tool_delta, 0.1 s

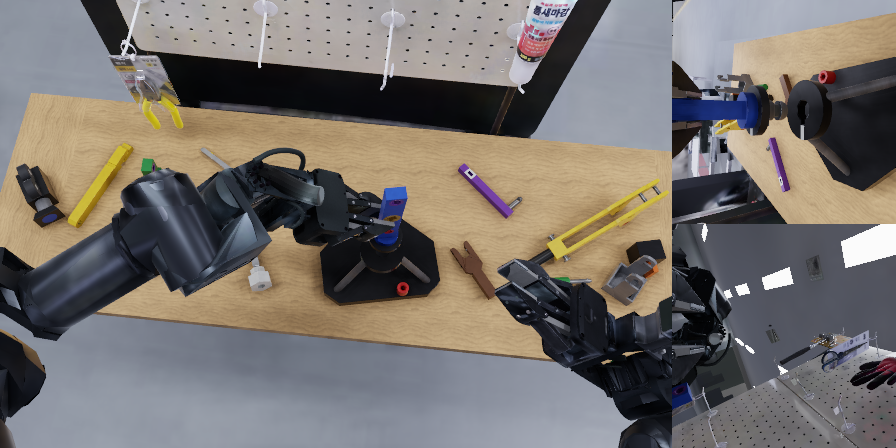R 196 724 210, -80 -45 39, 25 35 90, 26. L 57 828 328, 80 59 9, -11 0 99, 16. Camera 1164, 0 93 36, 100 0 0

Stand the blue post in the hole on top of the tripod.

R500500500500500500501 L507501504500500500484
